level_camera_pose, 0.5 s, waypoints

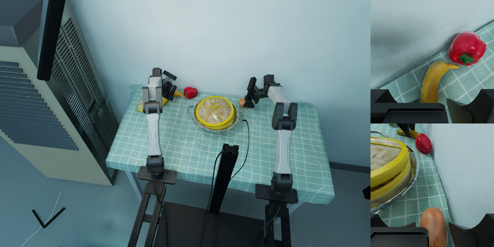R 375 1099 1007, -68 62 39, 38 -15 91, 74. L -124 1131 1071, 43 79 43, 74 -4 -67, 59. Camera 1155, -1 80 60, 100 1 0
R594775502432562539538485591074 L469783518543579543574496433059

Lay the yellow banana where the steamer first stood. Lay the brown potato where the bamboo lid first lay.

R594781503433564538538486591074 L470782522543577547574500433059
